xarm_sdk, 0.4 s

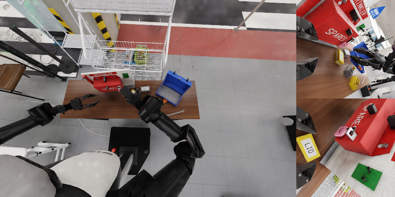R 472 -109 151, 55 39 -73, 69 -71 14, 67. L 416 149 149, 39 -88 -26, -87 -26 -41, 43. Camera 240 -253 854, 26 0 -97, 2 -100 0
right.set_servo_cartesian([471.8, -109.2, 150.9, 169.0, -41.6, 51.6])
right.set_gripper_position(586)
left.set_servo_cartesian([415.7, 149.5, 149.0, -122.1, -60.7, -127.6])
left.set_gripper_position(371)

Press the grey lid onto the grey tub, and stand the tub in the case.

right.set_servo_cartesian([494.8, -151.6, 142.2, 168.9, -32.8, 66.5])
right.set_gripper_position(594)
left.set_servo_cartesian([415.9, 149.6, 149.0, -122.1, -60.8, -127.6])
left.set_gripper_position(373)
